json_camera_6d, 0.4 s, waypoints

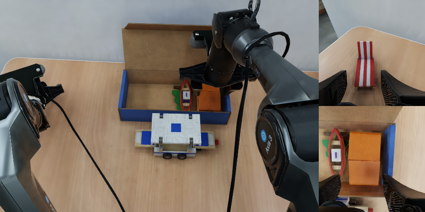R 125 -39 702, 0 41 91, 100 2 -1, 60. L -343 -40 785, -38 -32 87, 90 -37 25, 47. Camera 655, 0 -56 -83
{"right": {"position": [0.125, -0.039, 0.702], "rotation": [0.027, -0.910, 0.414, 1.000, 0.024, -0.013], "gripper": 0.060}, "left": {"position": [-0.343, -0.040, 0.785], "rotation": [-0.239, -0.876, -0.420, 0.896, -0.366, 0.253], "gripper": 0.047}}

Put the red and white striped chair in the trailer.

{"right": {"position": [0.124, -0.043, 0.695], "rotation": [0.032, -0.910, 0.414, 0.999, 0.029, -0.014], "gripper": 0.059}, "left": {"position": [-0.343, -0.041, 0.798], "rotation": [-0.241, -0.876, -0.418, 0.894, -0.368, 0.257], "gripper": 0.046}}
